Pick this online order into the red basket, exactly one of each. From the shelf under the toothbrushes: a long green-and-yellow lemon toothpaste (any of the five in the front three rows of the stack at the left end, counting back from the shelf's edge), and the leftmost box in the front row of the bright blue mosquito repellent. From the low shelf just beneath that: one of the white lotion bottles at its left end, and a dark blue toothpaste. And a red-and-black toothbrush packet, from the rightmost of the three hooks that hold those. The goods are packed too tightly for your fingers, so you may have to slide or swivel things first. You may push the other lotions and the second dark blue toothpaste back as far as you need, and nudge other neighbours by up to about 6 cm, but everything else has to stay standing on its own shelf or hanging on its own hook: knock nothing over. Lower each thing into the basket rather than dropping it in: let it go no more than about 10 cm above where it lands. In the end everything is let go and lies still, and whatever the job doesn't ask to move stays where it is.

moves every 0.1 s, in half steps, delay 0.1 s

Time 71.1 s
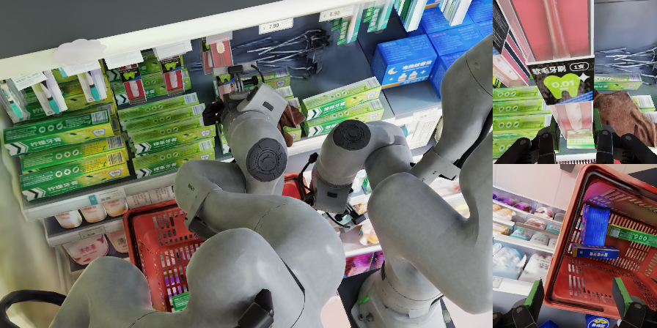C560 R541833404490599499420491441084e619682396 L492766440480560578597500524040e505675298

L486486477506494501490
L486488477506494501490
L489488472508494501490
L490488464508494501490
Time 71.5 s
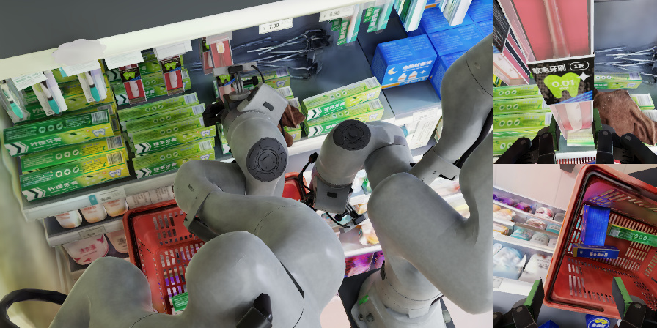C560 R541833404490599499420491441084e619682396 L492765439480560577597500524040e505675297

L492488466508492501490
L494490466508492501490
L493492468506492499490
L495494469506494499490
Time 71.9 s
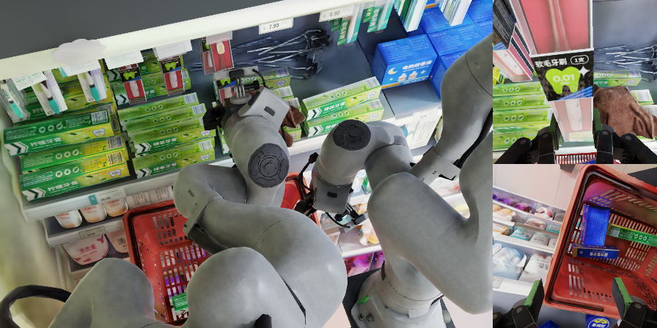C560 R541833404490599499420491441084e619682396 L492764436480560578597502524040e505676292

L498496467506494499490
L498498465506494499490
L500500464505494497490
L500500465505494497490
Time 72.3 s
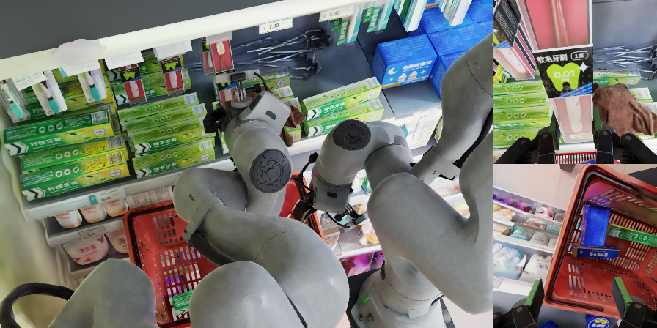C560 R541833404490599499420491441084e619682396 L492763434479559578597502524040e505677289

L497504469505494497490
L496506473504494499490
L496506477502494498490
L496508477503494496490
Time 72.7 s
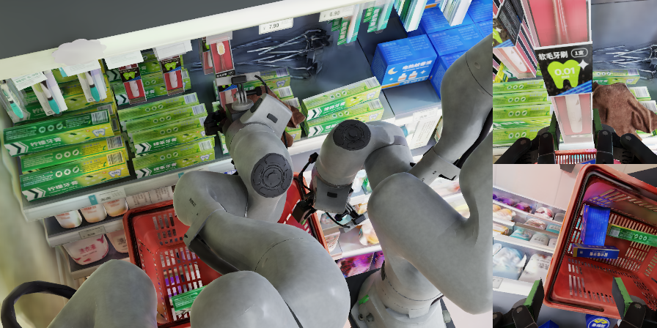C560 R541833404490599499420491441084e619682396 L492763433479558579597502524040e505678286

L498508477503494496490
L498508477503494496490
L498508477503494496490
L498508477503494496490
L497502481503494496490
L495496483503494496490
L494492485503494496490
L494486487503494496490
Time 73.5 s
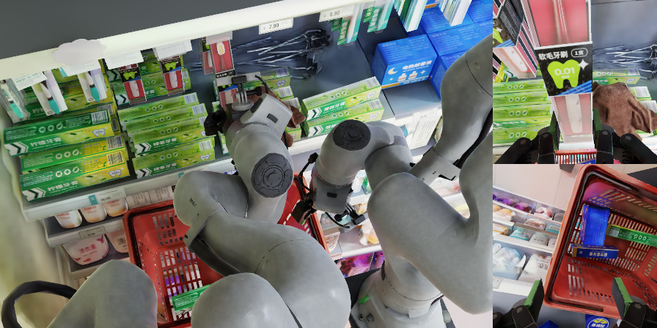C560 R541834403489599499420491441084e619682396 L492763432479559578597502524040e505678286

L494486489505494497490
L491488490504494499490
L491488490506494499490
L491488492506494499490
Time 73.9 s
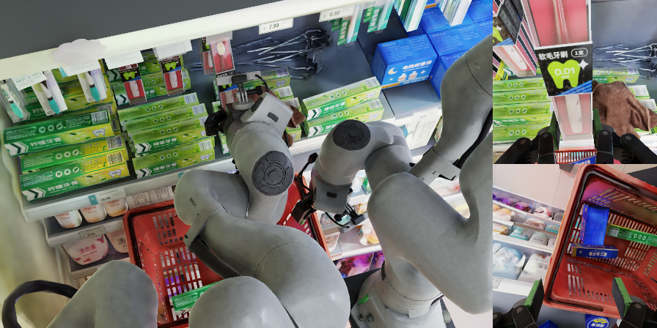C560 R541834404489599499420491441084e619682396 L493762432479560578597502525040e504678285

L491488492506494499490
L491488492506494499490
L493488493507494497490
L493490495507496497490
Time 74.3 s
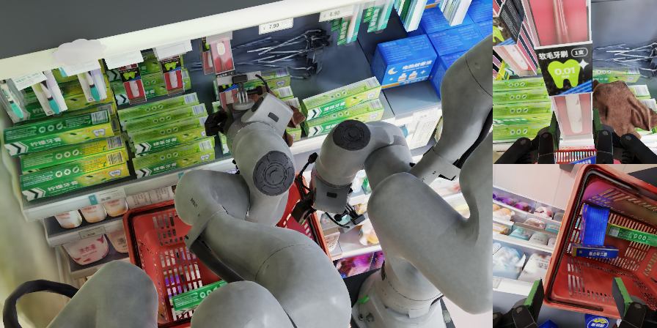C560 R541834404489599499420491441084e619682396 L493762431478559578597502525040e505679283

L490492496504496499490
L490494500
L491496503
L493498505
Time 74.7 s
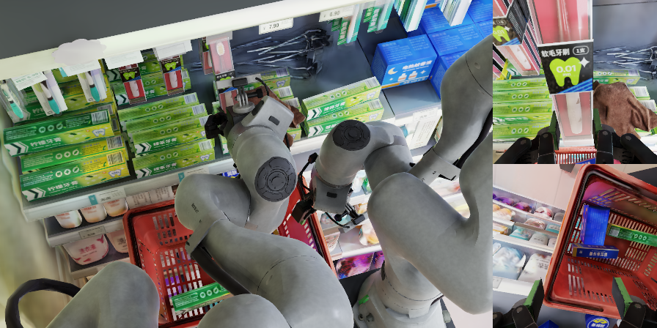C560 R541834404489599499420491441084e619682396 L492761430478558579596501526040e505681281

L493498505
L493498505
L495498505
L495498505
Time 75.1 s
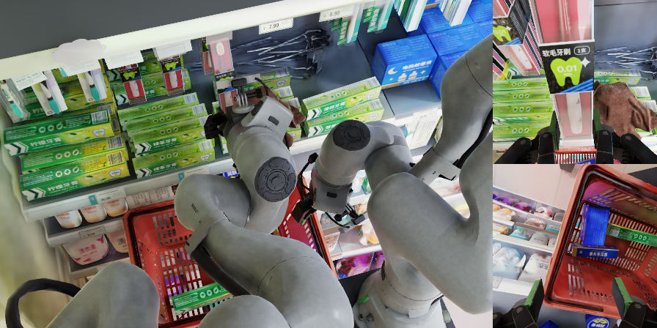C560 R541834404489599499420491441084e619682396 L492761430477558578596501527040e505681281

L497498506
L499498504
hold
hold
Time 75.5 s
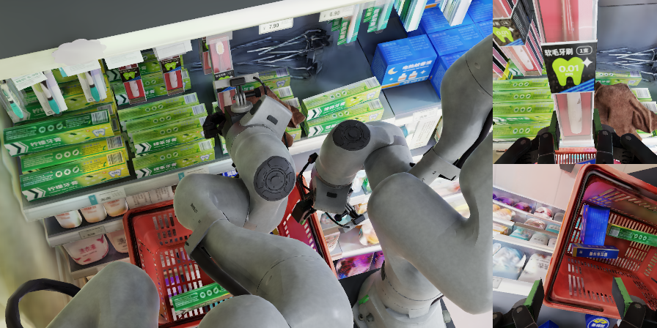C560 R541834404489599499420491441084e619682396 L491761431477558578596501528040e505681281

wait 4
L504502503
L510502504
L515502505
L519502505
L519502505
L519502505
L518502503
L518502503
L518502503
L518502503
L518502501
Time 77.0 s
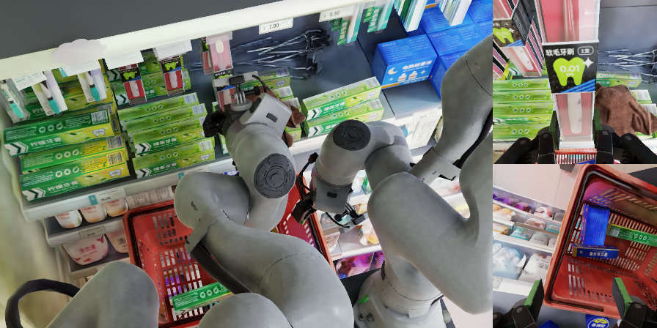C560 R541834404489599499420491441084e619682396 L492761431477558578596500528040e506681281

L516502501
L512500500
L508500501
L508500501
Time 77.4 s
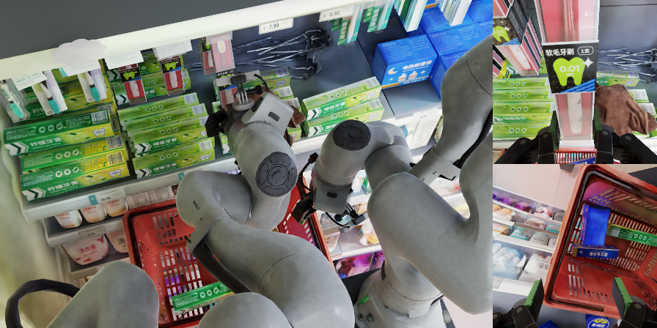C560 R541834404489599499420491441084e619682396 L493761431477559578596499528040e506681281

L506500501
L506500501
L506500501
L508500499
L508500499
L506500499
L504500499
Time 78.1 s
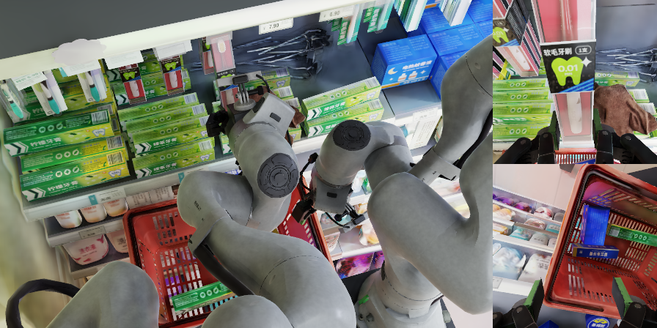C560 R541834404489599499420491441084e619682396 L493761431477558578596501528040e506682281

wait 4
L496500497
L492500497
L492500497
L492500497
L492500497
L492500497
L496496489
L497492481
L497492481
L498490475
L499490471
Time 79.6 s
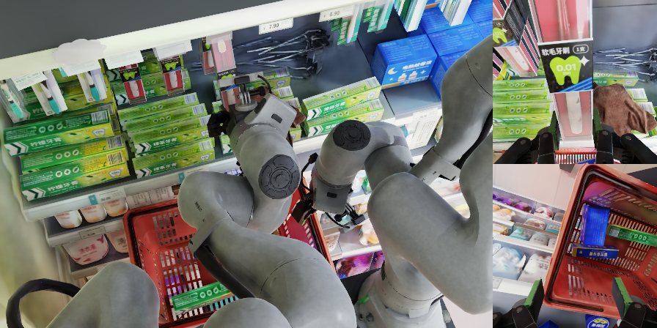C560 R541834404489599499420491441084e619682396 L494761431478558579596501527040e506682280

L499490471
L499490469
L497488471
L495488471
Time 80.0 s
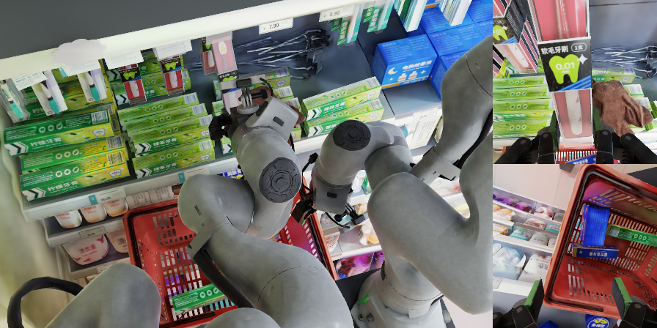C560 R541834404489599499420491441084e619682396 L495760428479559578597500526040e504682277

L494490475
L491492480
L491494484
L490496488
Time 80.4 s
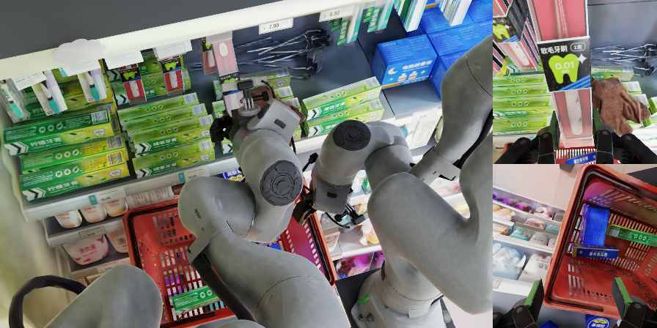C560 R541834404489599499420491441084e619682396 L495759427479559578597501525040e504683274

L490496488
L490496488
L492496488
L491496490
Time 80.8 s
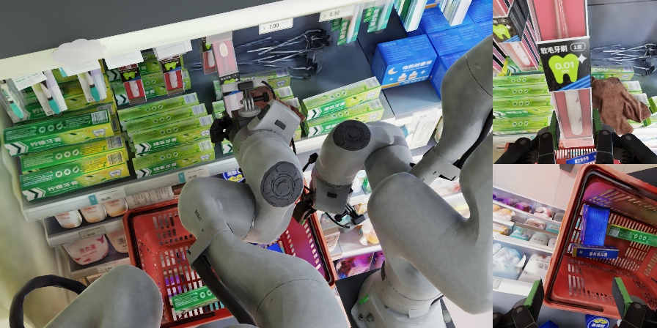C560 R541834404489599499420491441084e619682396 L495759426479558578597501525040e504683273

L491498494
L490500500
L487498504
L489498506
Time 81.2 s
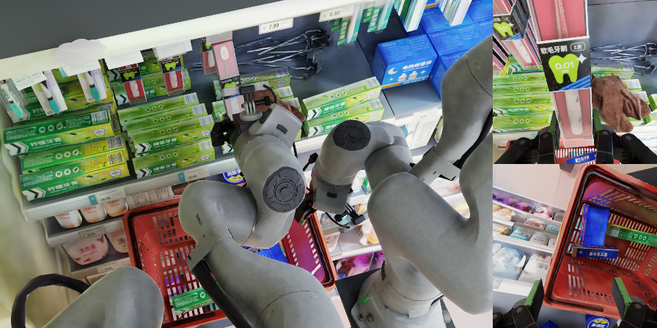C560 R541834404489599499420491441084e619682396 L495759424478558578597502526040e503685270

L493498507
L497500506
L499502506
L499502506
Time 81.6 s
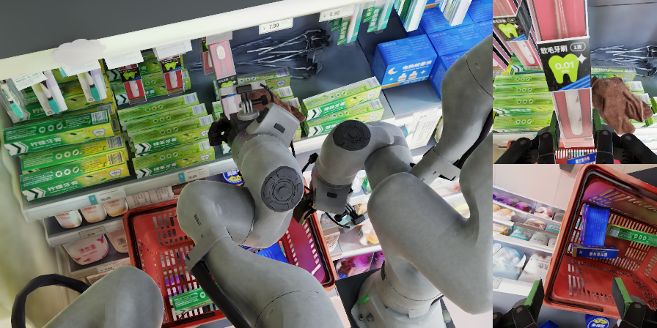C560 R541834404489599499420491441084e619682396 L494758424477558578596501527040e503685270

L499502504
L501502504
L506502503
L508502501
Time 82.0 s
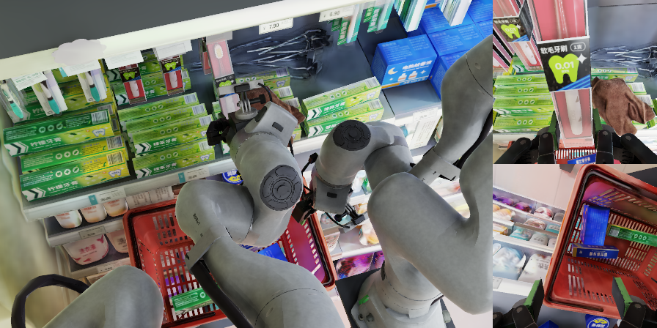C560 R541834404489599499420491441084e619682396 L493758425477558578596501528040e504685271

L508502501
L508502501
L508502501
L508502501
L504502501
hold
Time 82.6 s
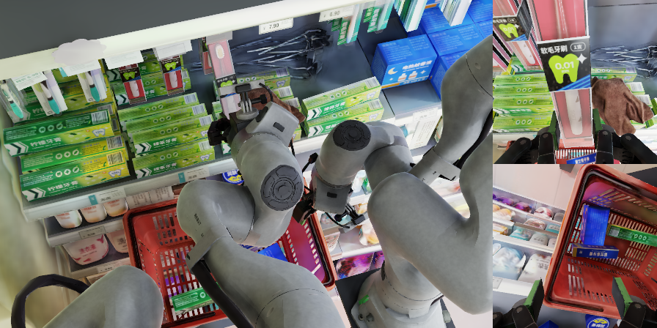C560 R541834404489599499420491441084e619682396 L494758425477558578596501527040e504685271

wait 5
L503510494501504496490
L504520490501506492490
L502542476502510490490
L496562463500512488490
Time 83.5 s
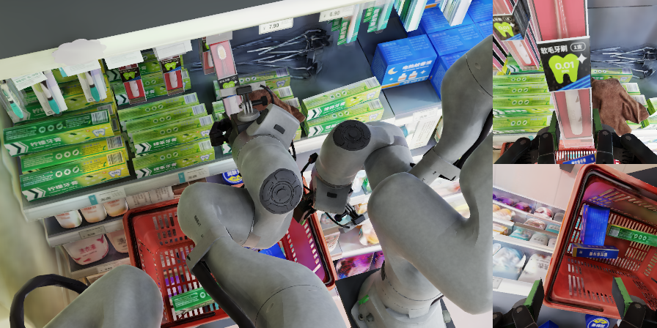C560 R541834404489599499420491441084e619682396 L496759425480556580597498526040e503683274

L480582464492514499490
L469594470486514510490
L467586482483512515490
L459584489482512521490
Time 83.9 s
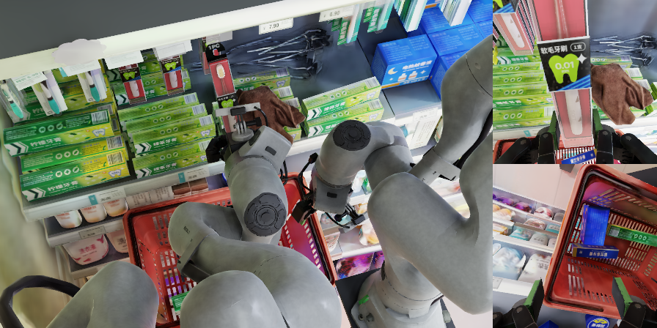C560 R541834404489599499420491441084e619682396 L494771421485558580598498520040e502674287

L453584490481512527490
L448588485480512531490
L441588476479512531490
L434588468476512532490
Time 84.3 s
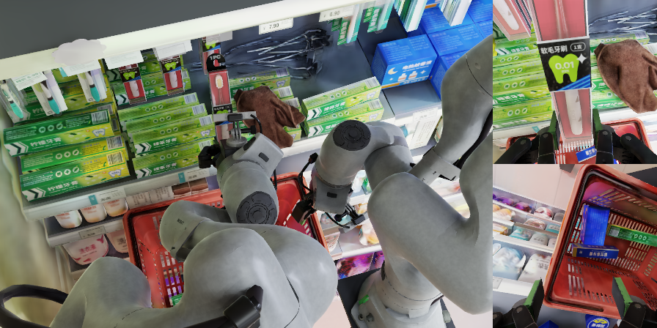C560 R541834404489599499420491441084e619682396 L489783421482563576598510515040e503673298

L429584466476512532490
L425580453477512530490
L423578442477512530490
L424574434477514530490
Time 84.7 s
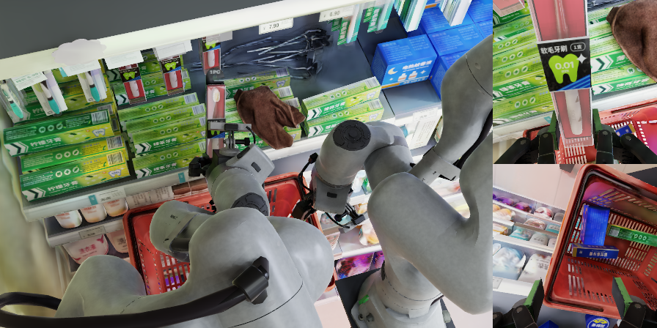C560 R541834404489599499420491441084e619682396 L481793417478568570597522509040e504674304

L428572425477514529490
L429570417475516528490
L431568415475516526490
L434568412473518528490
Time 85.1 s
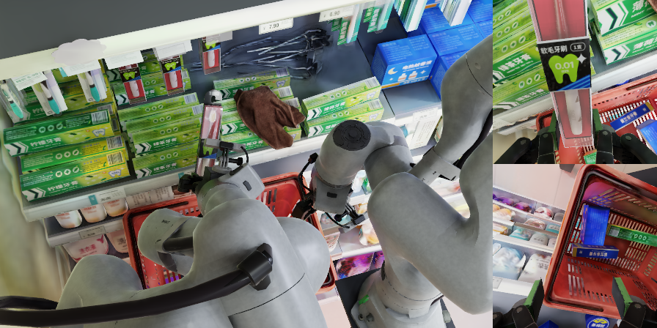C560 R541834404489599499420491441084e619682396 L475802408476573564595532500040e505675307

L437570408473520528490
L440564413473520526490
L446568414471524528490
L447574416468528531490
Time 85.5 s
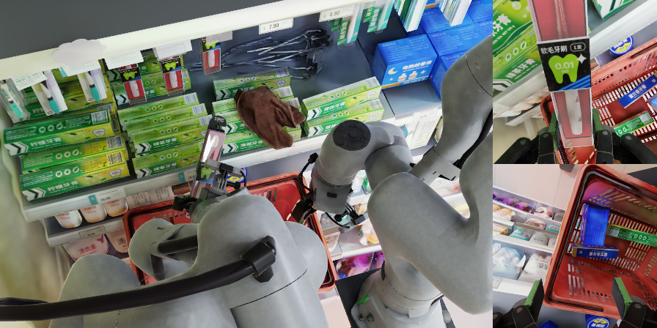C560 R541834404489599499420491441084e619682396 L472811398475577558591539486040e506676308

L455578421468532533490
L458582428468534533490
L460586436468536533490
L459590442468538533490
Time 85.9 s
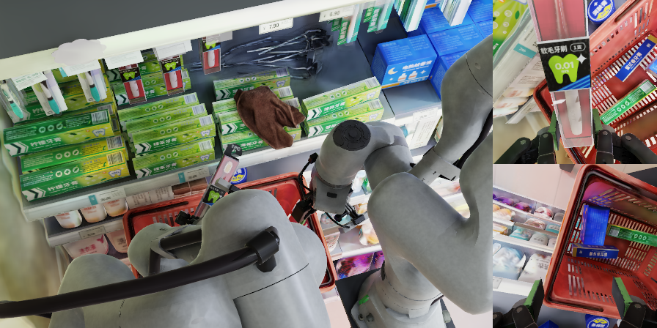C560 R541834404489599499420491441084e619682396 L474820388477583550582544465040e507678311

L461600453468536533490
L464608459466536531490
L460590471473526526490e535570547
L452596482476518522490
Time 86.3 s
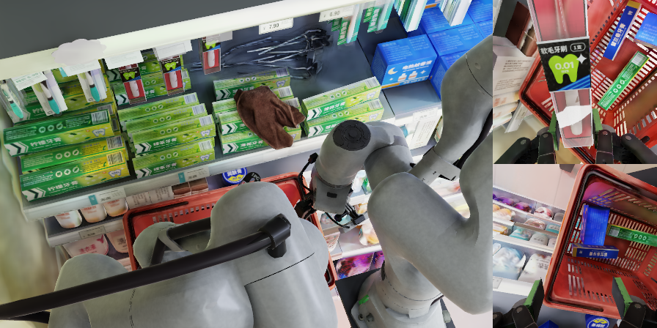C560 R541834404489599499420491441084e619682396 L476830384478587544572545446040e509682316

L447604487474514520490
L447612487472512520490
L440620494472508520490
L435624499475506518490
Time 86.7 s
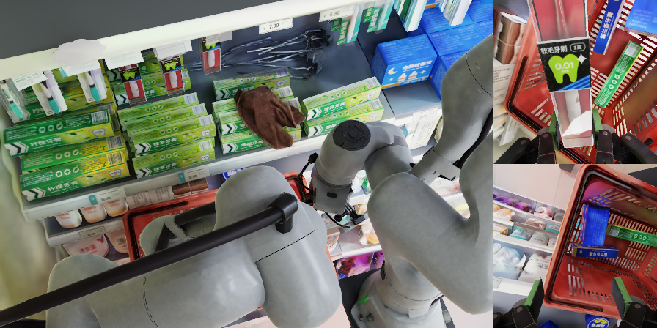C560 R541834404489599499420491441084e619682396 L477842386479591536565541436040e510690328

L432626496475506518490
L428630492474510520490
L425634485472514522490
L424632479472516522490
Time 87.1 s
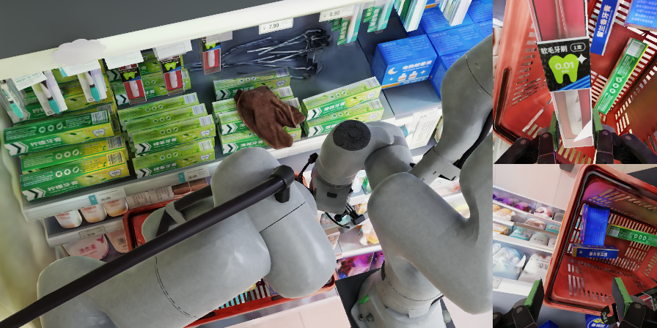C560 R541834404489599499420491441084e619682396 L476853391479593531562537431040e510699339

L423634475472520524490
L422634470470524523490
L421634466470526523490
L419634462468526523490
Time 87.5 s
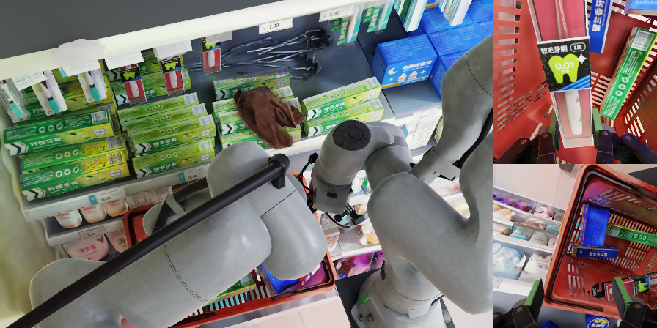C560 R541834404489599499420491441084e619682396 L473867395478594526553534422040e508711349

L416636459465528525490
L416624455468526523490
L418616447466524523490
L421604440465524525490
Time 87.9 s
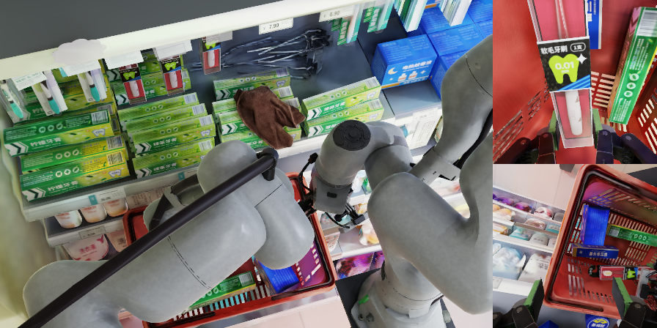C560 R541834404489599499420491441084e619682396 L468882398477595520539528412040e503722357

L424594434465522525490
L432578434472516522490
L433568430474514520490
L432564425474514522490
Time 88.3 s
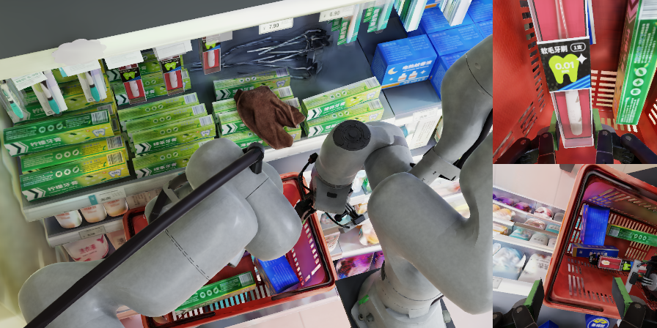C560 R541834404489599499420491441084e619682396 L466889398474596514529522407040e499727362

L432560421474514522490
L432558423474512520490
L434556424474512520490
L432556423474510520490
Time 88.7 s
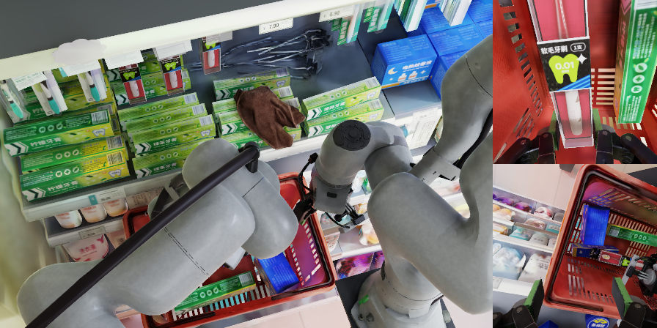C560 R541834404489599499420491441084e619682396 L465892398472595511523518404040e498729363

L432556423474510520490
L434552424477510518490
L436546424479508517490
L438542424483504515490
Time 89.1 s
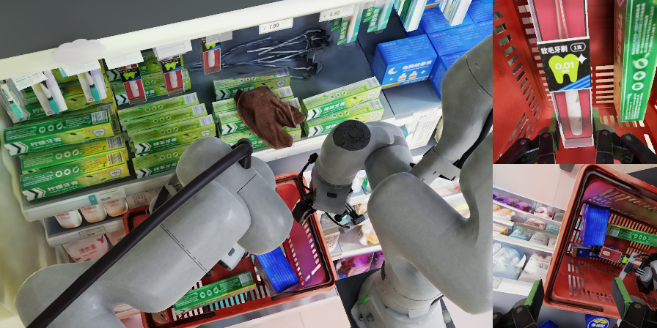C560 R541834404489599499420491441084e619682396 L464895397470595508519514403040e496730365

L440538423483502515515
L440536423485502516515
L442536423485502516515
L450532435488500512511
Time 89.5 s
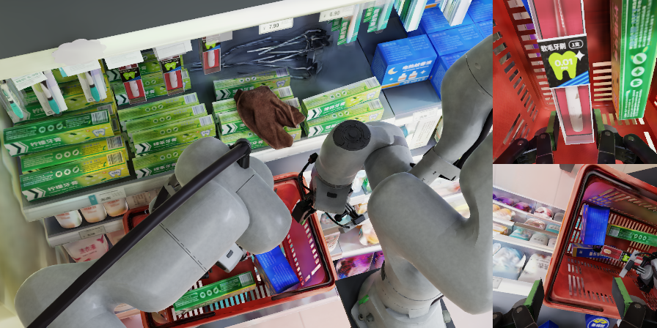C560 R541834404489599499420491441084e619682396 L460897393467594504516510402055e495732365

L465522455492500509500
L483508479
hold
L505492509
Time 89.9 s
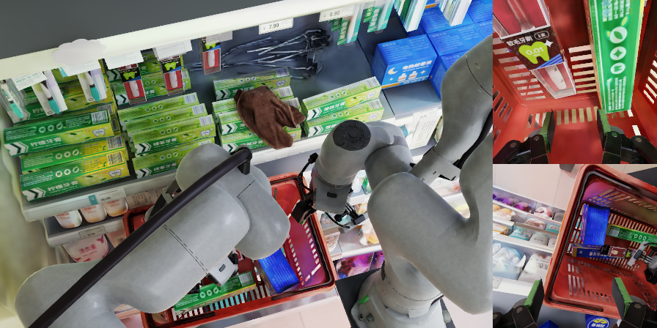C560 R541834404489599499420491441084e619682396 L455901387463593501516507401055e495736365

L507492509
L503492507
L502492502
L500490500
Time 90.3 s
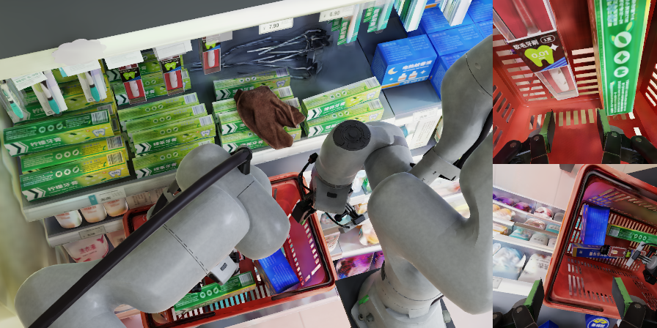C560 R541834404489599499420491441084e619682396 L456901388463593501516508402055e495736365

L500492500
L498492500
L496494497
L497494495
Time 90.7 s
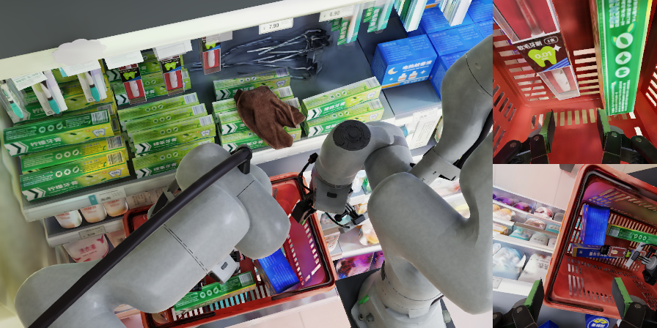C560 R541834404489599499420491441084e619682396 L456900388463593501516508402055e495736365

L497496493
L497496493
L499496496
L500496498
hold
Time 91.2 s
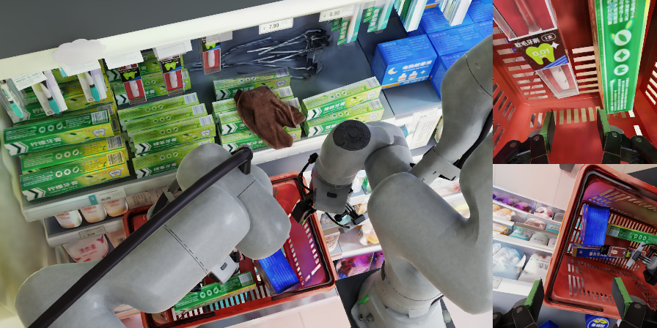C560 R541834404489599499420491441084e619682396 L456900388463593501516508402055e495735365

hold
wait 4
L508480501500498498500
L518460501498496498500
L531420497492498499500
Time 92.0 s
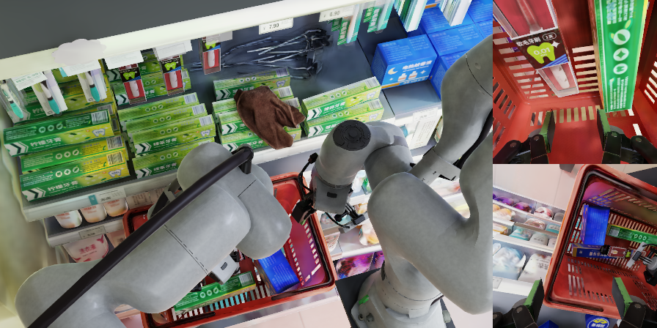C560 R541834404489599499420491441084e619682396 L456898388463593501516508402055e495731365

L542384493488500500500
L539356486477510502500
L534340481469518505500
L516342480464528508500
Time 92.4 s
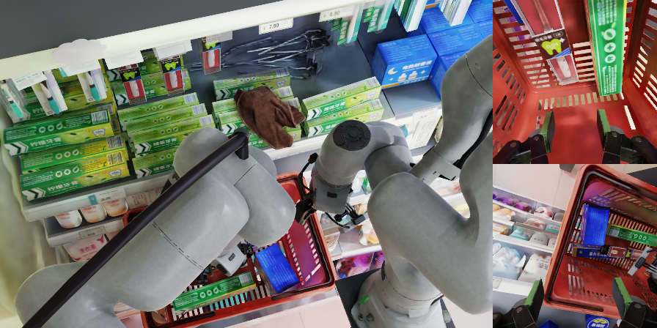C560 R541834404489599499420491441084e619682396 L462882388460592497513503401055e494716364

L502352486464534510500
L490370490467538513500
L483388493471542513500
L480406497475544516500
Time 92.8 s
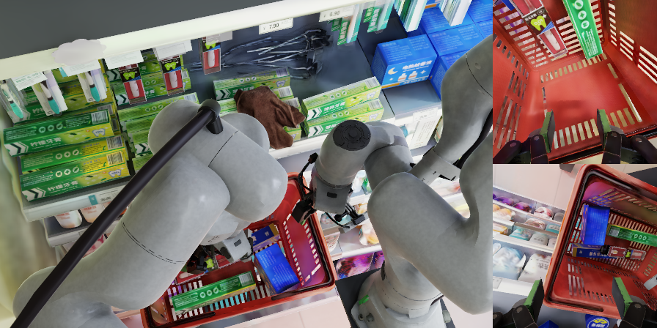C560 R541834404489599499420491441084e619682396 L461861387451587491496488401055e490695362

L478416500479546519500
L475426506484548522500
L472430511488550524500
L467434517491550527508e523468451
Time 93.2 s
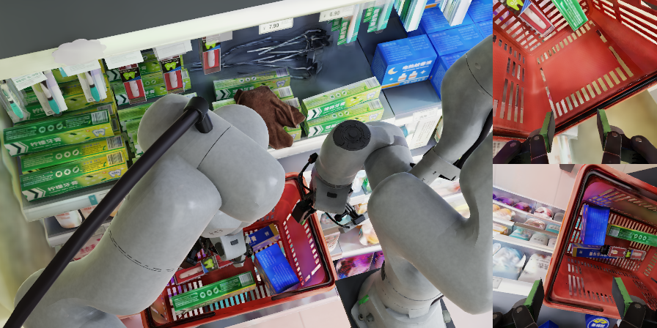C560 R541834404489599499420491441084e619682396 L457850386442581495479479404055e489686357

L464438520493550527508e525474451
L461446524498548526512
L457450527502546525505
L449458528506546525509
